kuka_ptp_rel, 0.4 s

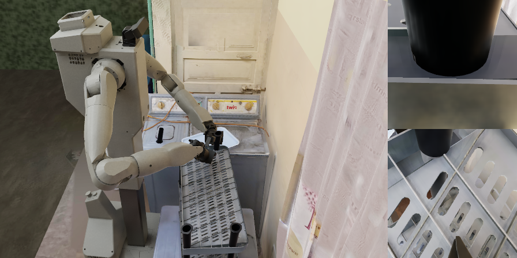R joints -22 -62 48 113 -36 -36 25, 496 -163 536, 32 58 -75, 90 -44 3, 0. L joints 31 36 -66 -87 -123 30 -34, 526 -67 575, 24 -93 27, 97 23 -7, 36. Camera 567 -1598 1704, -9 82 -56, 99 11 0

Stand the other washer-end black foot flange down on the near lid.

R: PTP_REL {A1 -0.07, A2 0.06, A3 0.04, A4 -0.07, A5 0.02, A6 -0.01, A7 0.03}
L: PTP_REL {A1 2.46, A2 0.87, A3 -2.87, A4 -0.30, A5 1.77, A6 0.85, A7 0.92}
L: GRIP(0.0)
